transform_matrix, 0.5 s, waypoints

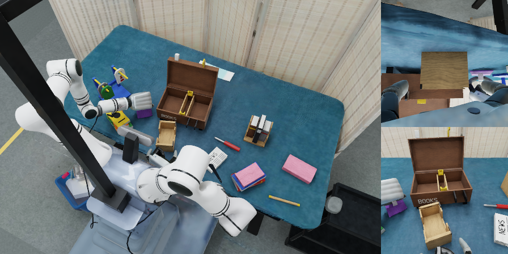R 213 -8 63, 81 30 -50, -35 94 0, 97, tips -5 68 144, -12 154 151, -15 87 76, -34 78 72, -51 80 66. L 413 214 23, 29 21 -94, 59 -81 0, 17, tips 1 95 119, 21 115 147, 21 87 84, 37 78 73, 54 80 67. Camera -237 -341 1155, 48 22 -85, 42 -91 1
right matrix: -0.472 -0.349 0.809 0.213 -0.172 0.937 0.303 -0.008 -0.864 0.004 -0.503 0.063; gripper: 0.097; thumb: -0.005 0.068 0.144; index: -0.012 0.154 0.151; middle: -0.015 0.087 0.076; ring: -0.034 0.078 0.072; little: -0.051 0.080 0.066
left matrix: 0.754 0.590 0.288 0.413 0.553 -0.808 0.205 0.214 0.354 0.005 -0.935 0.023; gripper: 0.017; thumb: 0.001 0.095 0.119; index: 0.021 0.115 0.147; middle: 0.021 0.087 0.084; ring: 0.037 0.078 0.073; little: 0.054 0.080 0.067

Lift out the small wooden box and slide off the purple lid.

right matrix: -0.473 -0.349 0.809 0.213 -0.173 0.937 0.303 -0.008 -0.864 0.004 -0.503 0.063; gripper: 0.104; thumb: -0.005 0.069 0.144; index: -0.012 0.154 0.152; ring: -0.034 0.079 0.072
left matrix: 0.757 0.589 0.283 0.411 0.553 -0.808 0.202 0.213 0.348 0.003 -0.938 0.020; gripper: 0.000; thumb: 0.001 0.094 0.119; index: 0.021 0.114 0.147
